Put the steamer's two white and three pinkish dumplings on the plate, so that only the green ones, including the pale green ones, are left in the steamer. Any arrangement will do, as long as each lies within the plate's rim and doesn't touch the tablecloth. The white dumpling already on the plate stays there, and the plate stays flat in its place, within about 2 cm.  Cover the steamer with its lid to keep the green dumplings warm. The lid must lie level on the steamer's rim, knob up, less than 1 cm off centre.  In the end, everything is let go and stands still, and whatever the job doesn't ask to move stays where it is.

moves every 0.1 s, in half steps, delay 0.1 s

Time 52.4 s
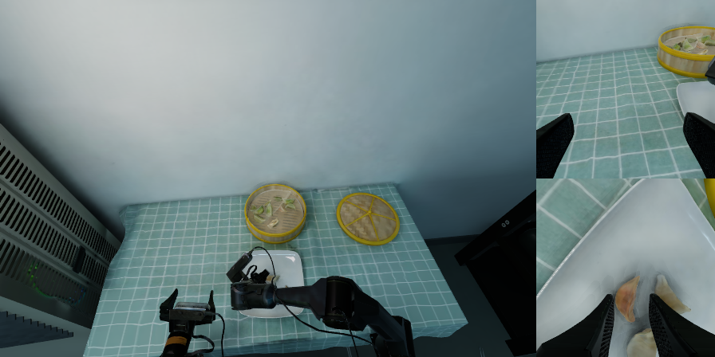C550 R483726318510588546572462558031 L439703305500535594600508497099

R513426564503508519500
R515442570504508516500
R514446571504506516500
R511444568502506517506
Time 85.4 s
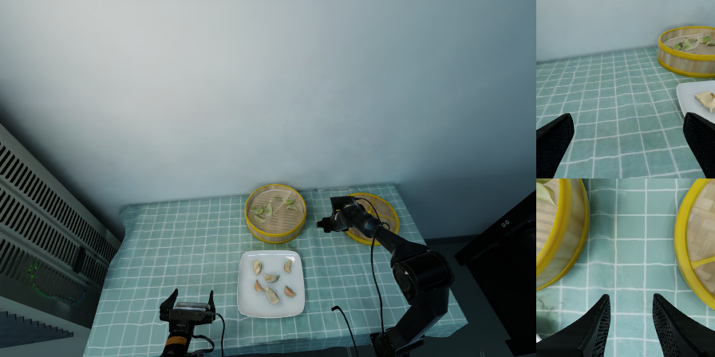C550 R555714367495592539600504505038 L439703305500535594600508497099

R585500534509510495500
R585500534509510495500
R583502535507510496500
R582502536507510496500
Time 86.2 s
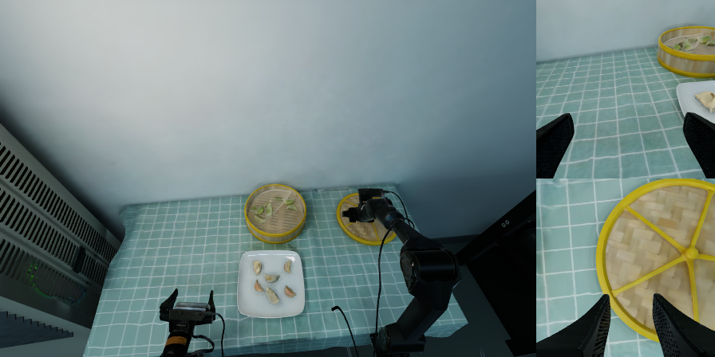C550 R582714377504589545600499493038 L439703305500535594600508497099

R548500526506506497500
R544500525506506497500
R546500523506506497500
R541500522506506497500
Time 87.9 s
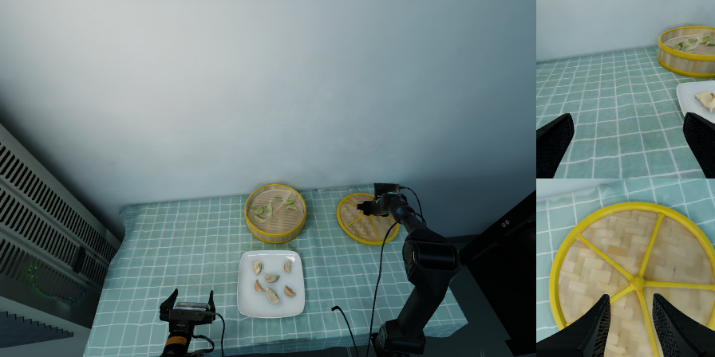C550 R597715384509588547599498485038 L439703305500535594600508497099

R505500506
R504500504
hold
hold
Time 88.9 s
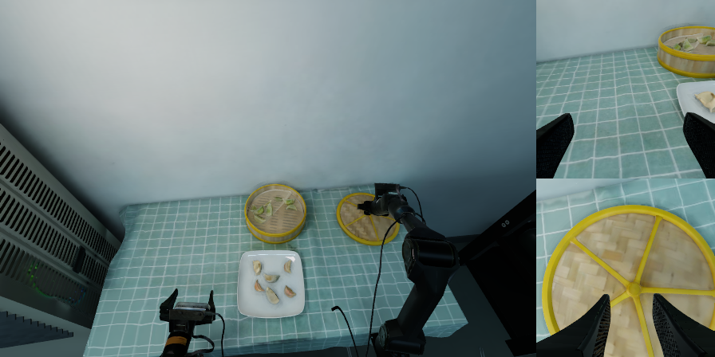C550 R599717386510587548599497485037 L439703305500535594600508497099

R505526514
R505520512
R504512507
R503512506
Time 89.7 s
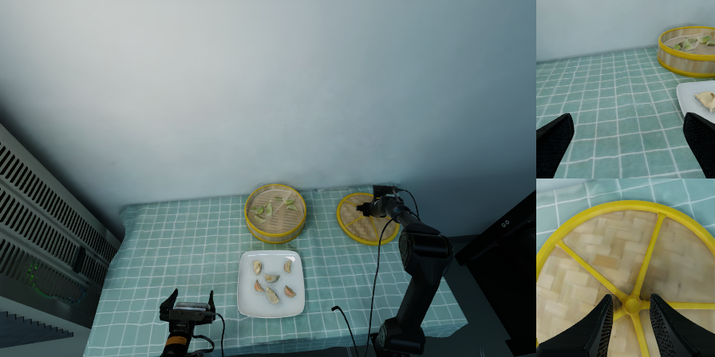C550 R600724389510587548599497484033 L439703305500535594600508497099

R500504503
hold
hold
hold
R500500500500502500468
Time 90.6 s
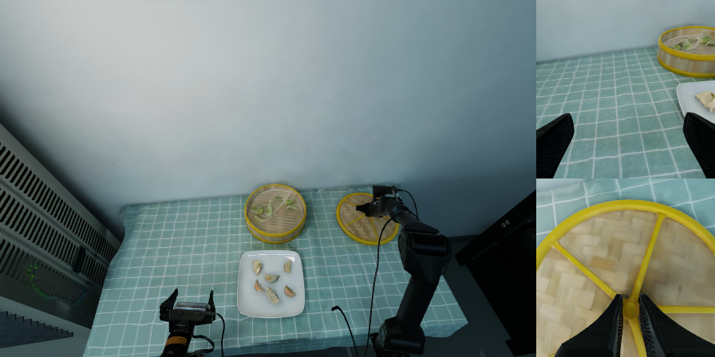C550 R600725390510587548599497484015 L439703305500535594600508497099

R499500501500500500487
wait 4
R499466499
R500432500
R482406501500496500490
R463388504504492499490
R442402504504486499490
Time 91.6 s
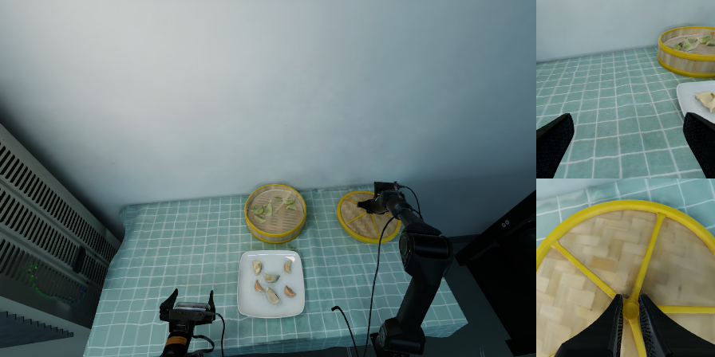C550 R599718390510588546599498483015 L439703305500535594600508497099

R428424501504482499490
R425440498503482497490
R425444498503482497490
R426442499503482497490
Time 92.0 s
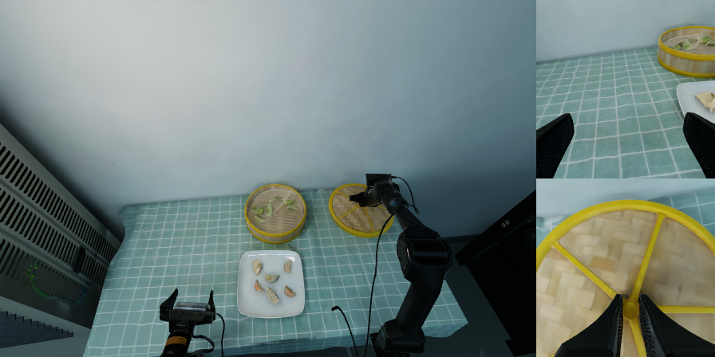C550 R588708391506588548600498491015 L439703305500535594600508497099

R428440501504482499490
R425442501504480499490
R425446501504480499490
R421454499504480499490
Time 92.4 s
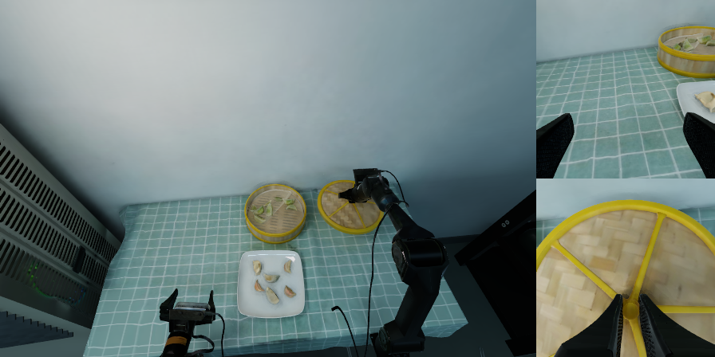C550 R576702391501588548600498501015 L439703305500535594600508497099

R418460499504480499490
R416472500504480499490
R416480500504480499490
R419488500504480499490
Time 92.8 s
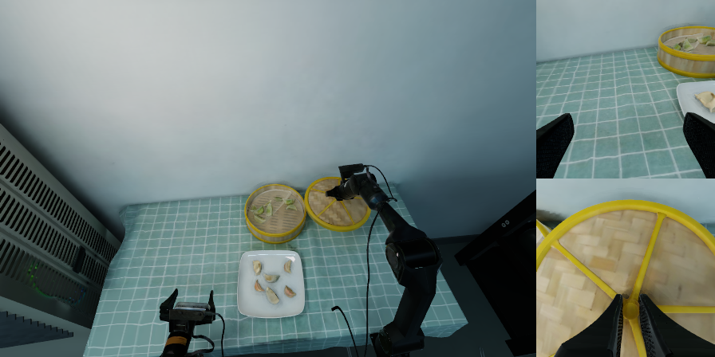C550 R562698391496587549599499511015 L439703305500535594600508497099

R419492500504480499490
R418492502504478499490
R418490502504478499490
R418488502504478499490
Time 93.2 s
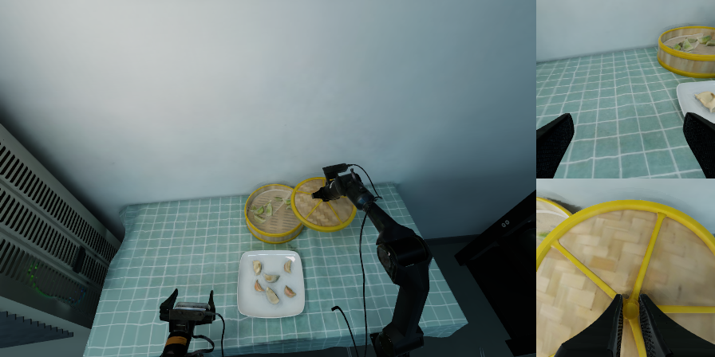C550 R548698392490587549598499521015 L439703305500535594600508497099

R416488500504478499490
R416488500506478500490
R416488500506478500490
R416488500506478500490
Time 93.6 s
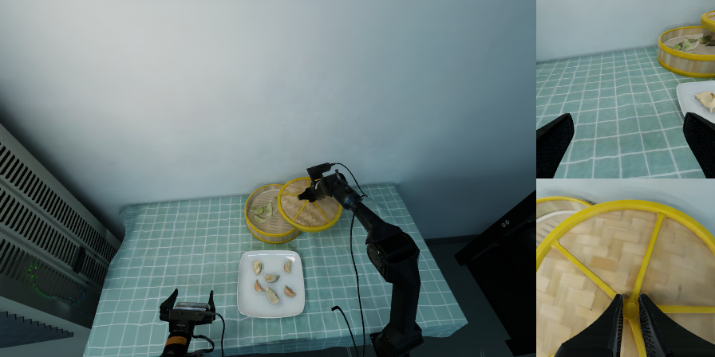C550 R535699392485586549595499531015 L439703305500535594600508497099

R414488500504478499490
R418488499506478500490
R421488499506478500490
R429490500506480500490
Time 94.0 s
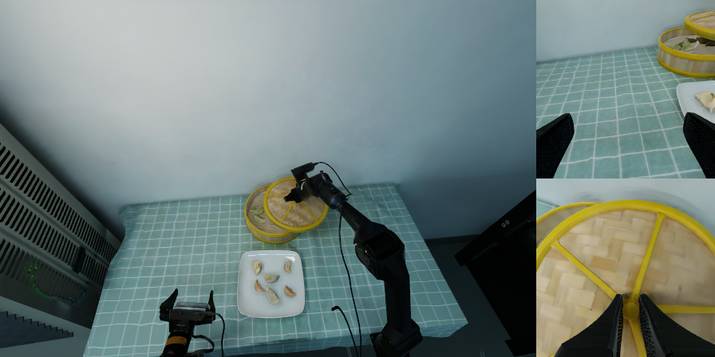C550 R521700392480585548591498541015 L439703305500535594600508497099

R434490498504482502490
R439490496504484502490
R445490496504484502490
R461488495504488502490
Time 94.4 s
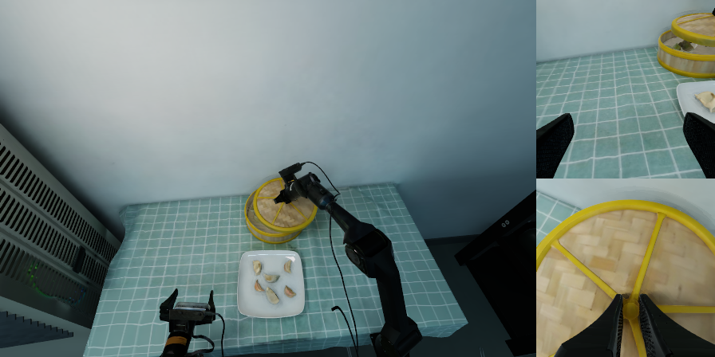C550 R511701393476585547588498548015 L439703305500535594600508497099

R468490497504490502490
R473490497503492500490
R473490497503492500490
R478488496503492500490
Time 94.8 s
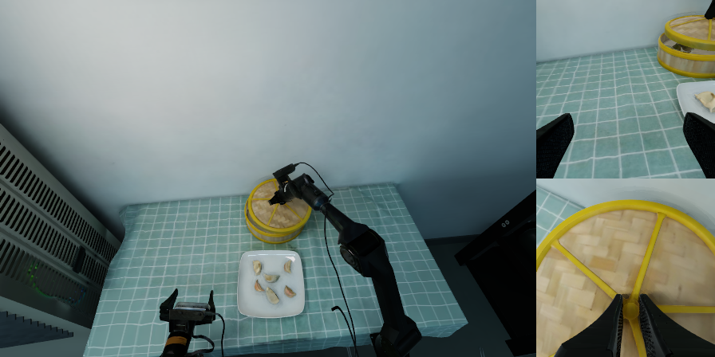C550 R506702393475585547586498551015 L439703305500535594600508497099

R480490496501494501490
R485492498501494501490
R485494498501494501490
R485496498
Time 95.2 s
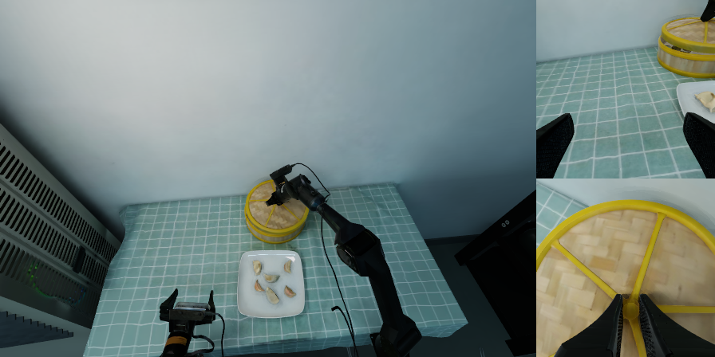C550 R504704393474585546586498552015 L439703305500535594600508497099

R486490497
R489486497
R492480497
R493478498
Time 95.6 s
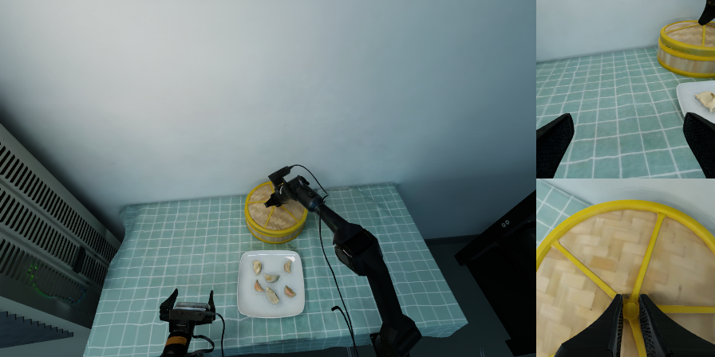C550 R503706393475586545585498552015 L439703305500535594600508497099

R493478498
R493478498
R494482497
R496484498
R497486500
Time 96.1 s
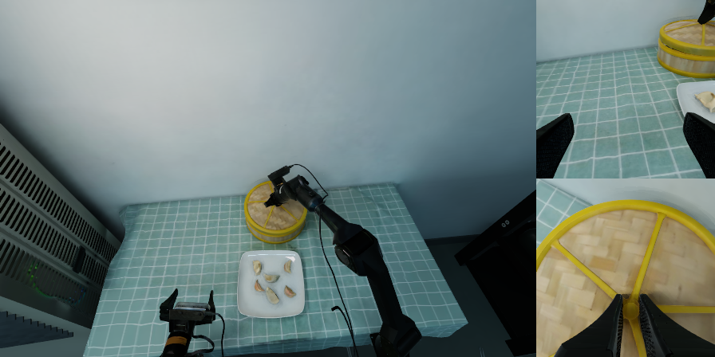C550 R502705393474585546585498553015 L439703305500535594600508497099

R499490499
R501496499
hold
hold
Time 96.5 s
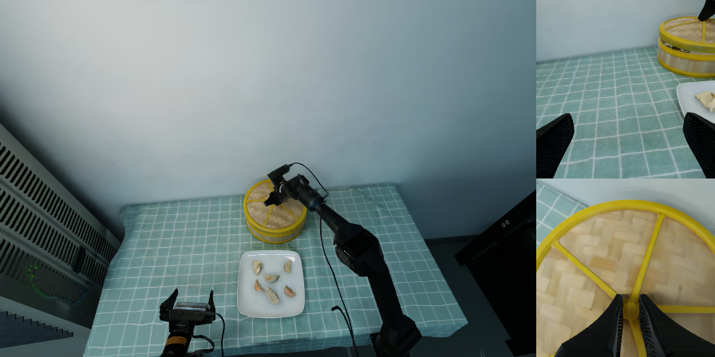C550 R502703393473584546584498554015 L439703305500535594600508497099

R501506499
R501506499
R501506499
R500504500
hold
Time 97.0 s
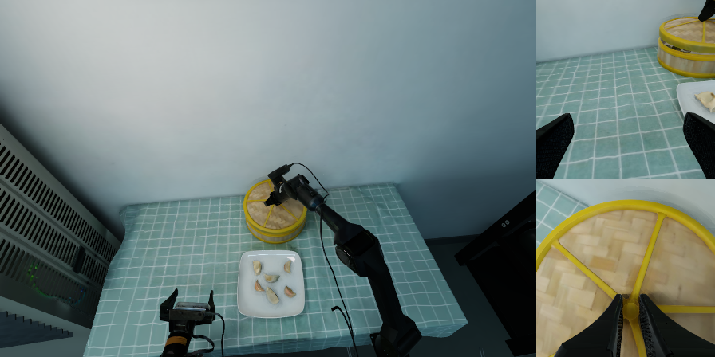C550 R502703392473584546584498554015 L439703305500535594600508497099

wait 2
R500508503499500499490
R500514503497500497490
R500514503
R500516503497500497490
R500516503497500497490
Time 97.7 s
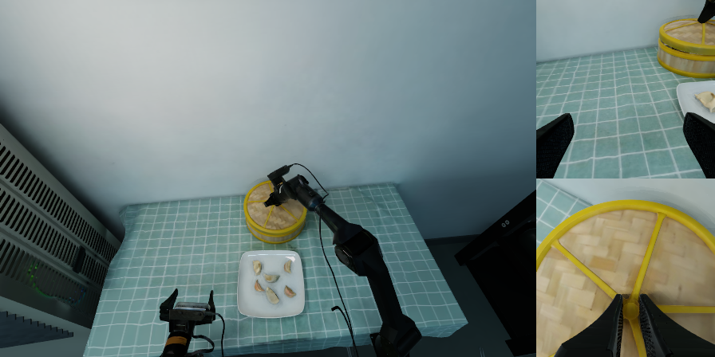C550 R502705392473585545584498554015 L439703305500535594600508497099

R500512503
R501512504
R500514503
R500512503
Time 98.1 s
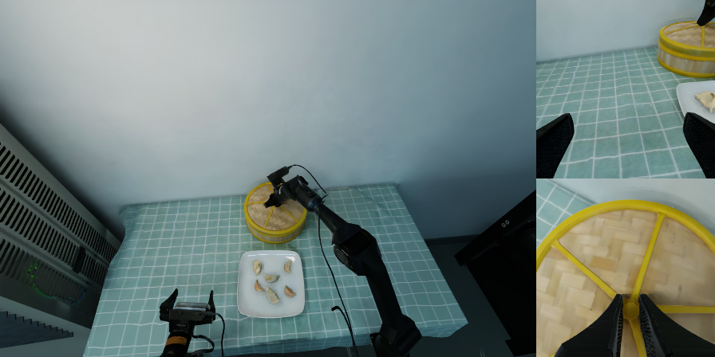C550 R502706393474586544584498554015 L439703305500535594600508497099

R500510503
R500508503
R500508503
R500508503
R500506503
R501506501
R501506501
R500506503
R501506501
R500504500
R501504501
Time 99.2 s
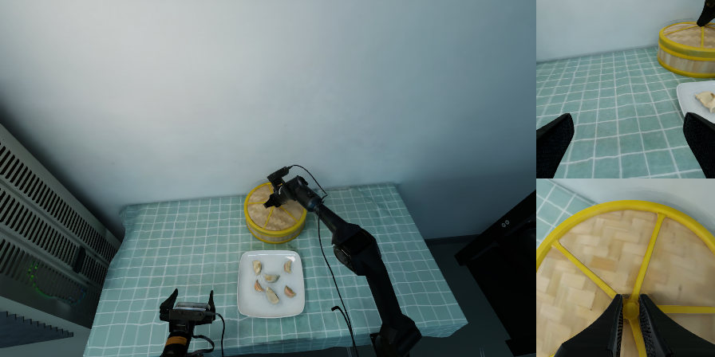C550 R502707393474586544584498554015 L439703305500535594600508497099

hold
hold
R500502500499500499523
R500502500499500499523
R500500500499500499517
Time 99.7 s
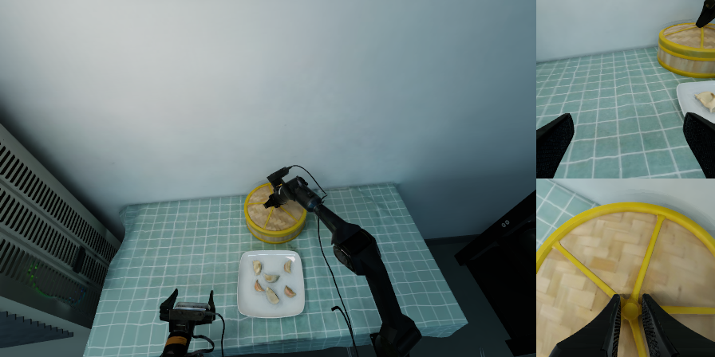C550 R502707393474586545584498554027 L439703305500535594600508497099

R503496497
R503496497
R503498494
R503500494
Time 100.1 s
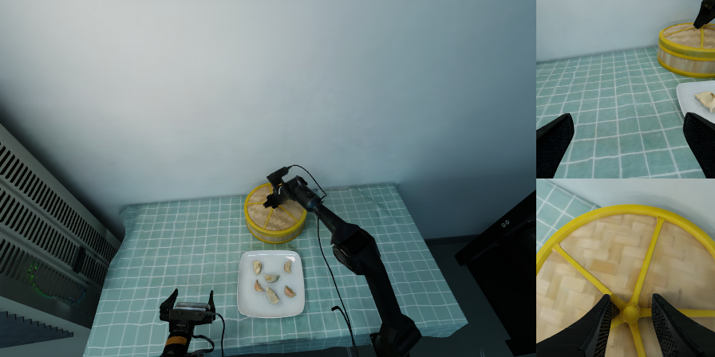C550 R501707393474586545584498554036 L439703305500535594600508497099

R512476484
R521448470
R530434456
R535432446
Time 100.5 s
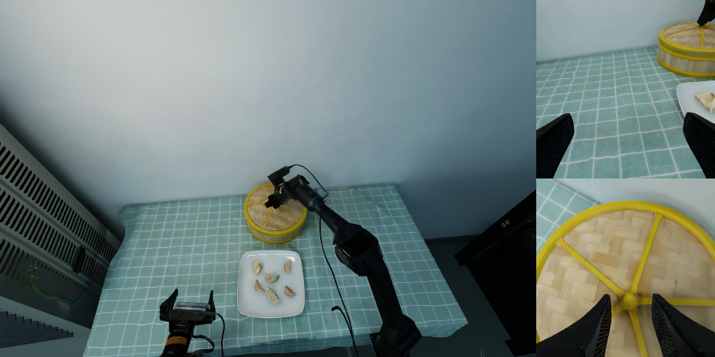C550 R503703391475586544584498554036 L439703305500535594600508497099

R536452448
R533470453
R526482463
R520486471
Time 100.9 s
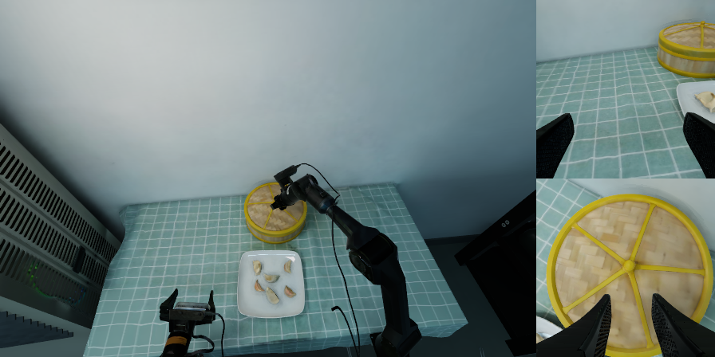C550 R508695383475587543584498554036 L439703305500535594600508497099

R515486478
R514488482
R512488486
R510490488
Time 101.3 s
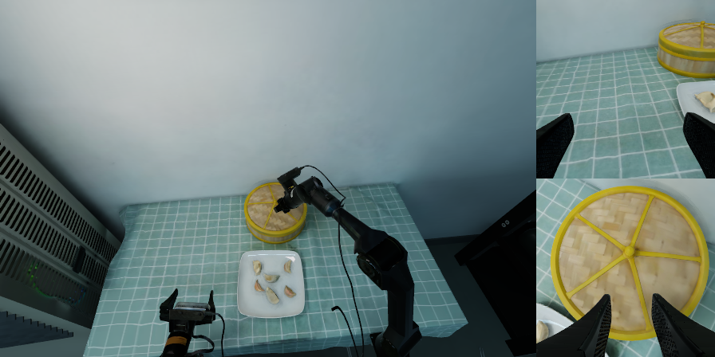C550 R511693378475587543584498554036 L439703305500535594600508497099

R510492488
R512492486
R509494489
R506494495
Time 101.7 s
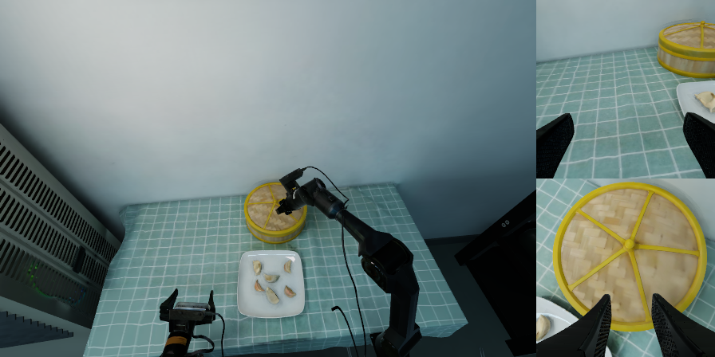C550 R513692376475587543584498554036 L439703305500535594600508497099

R503496500
hold
hold
hold
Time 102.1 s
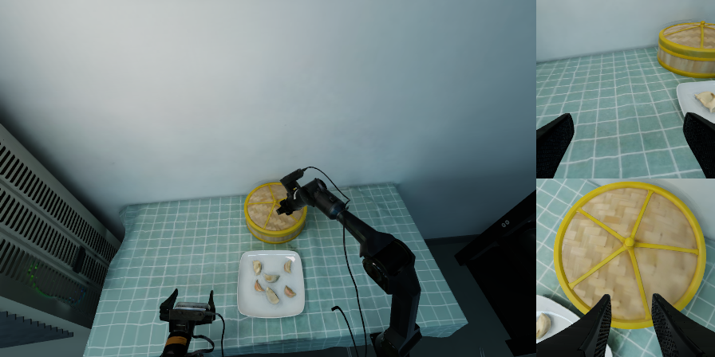C550 R513692375475587543584498554036 L439703305500535594600508497099

hold
hold
hold
hold
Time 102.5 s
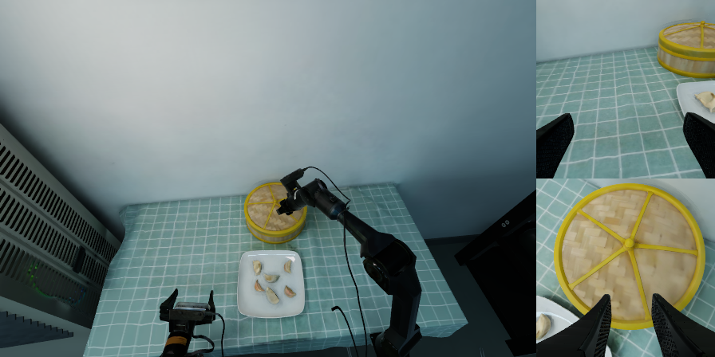C550 R513692375474586544584498554036 L439703305500535594600508497099

hold
hold
hold
hold
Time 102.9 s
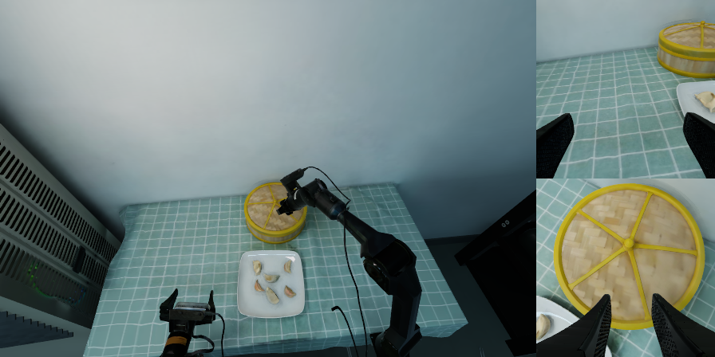C550 R513692375474586544584497554036 L439703305500535594600508497099

hold
hold
hold
hold
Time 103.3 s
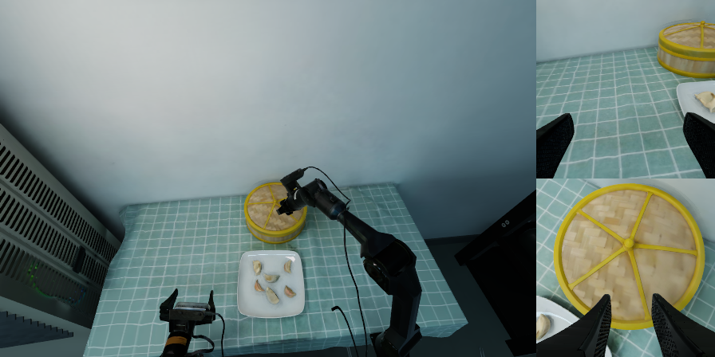C550 R513692375474586544584497554036 L439703305500535594600508497099

hold
hold
hold
hold
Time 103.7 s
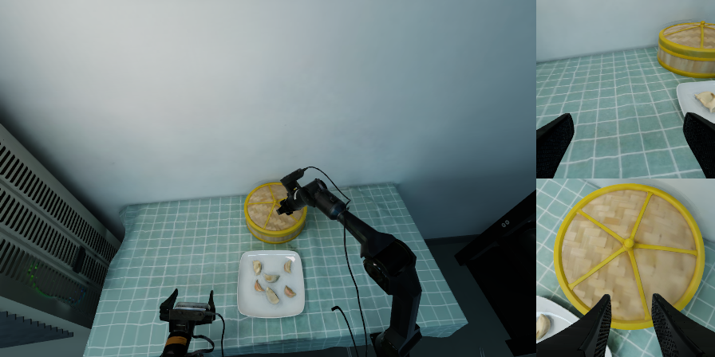C550 R513692375474586544584497554036 L439703305500535594600508497099

done
